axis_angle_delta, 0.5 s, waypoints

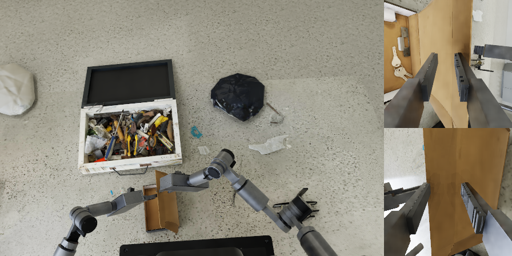R 372 107 222, 6 58 -81, 7 -81 -58, 33. L 358 156 196, 31 -74 -59, 5 -61 79, 18. Camera 15 8 1428, 46 -1 -89, -5 -100 -1

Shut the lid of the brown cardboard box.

right position: 0.0 0.0 0.0; gripper: 3.2
left position: -0.2 1.8 -1.4; rotation: 0.53 0.73 -0.43 0.2; gripper: 1.8
